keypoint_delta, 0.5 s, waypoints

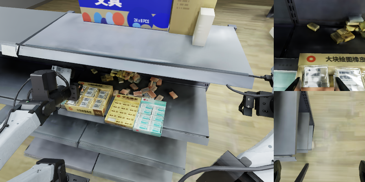R 374 371 275, 14 86 50, 97 -1 -25, 98. L -269 462 478, 15 45 88, 99 0 -16, 40. Camera 557, 0 72 69, 100 0 0

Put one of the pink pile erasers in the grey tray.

R500500500 L382494513486568447515568448
